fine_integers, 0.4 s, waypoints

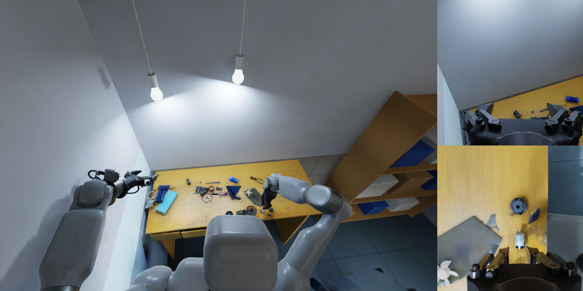R 485 -293 54, 2 6 -100, -99 -11 -2, 29. L 415 334 517, 78 -23 -59, -26 -97 3, 89. Camera -84 11 1212, 70 0 -71, 2 -100 1
48514,-29254,5420,-23051,20545,352,2863,41450,33428,51741,26581,-3258,13450,8940

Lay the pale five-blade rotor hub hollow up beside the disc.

50130,-28765,7380,-19337,21014,711,4750,41450,33428,51741,26581,-3258,13450,8940
